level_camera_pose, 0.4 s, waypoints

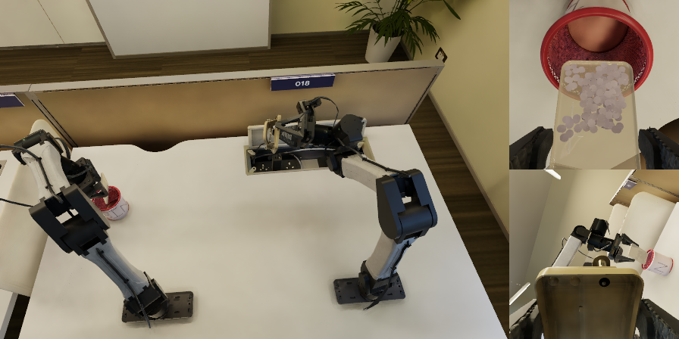R 60 648 543, -99 -13 7, -10 94 33, 52. L -485 810 455, 25 96 15, -55 1 83, 54. Camera 969, -1 84 53, 100 1 0
R515662386401487507490594533052 L379703364525596515445501583054

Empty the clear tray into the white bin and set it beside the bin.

R515662386401487507490594533010 L378706364547581536438500578049
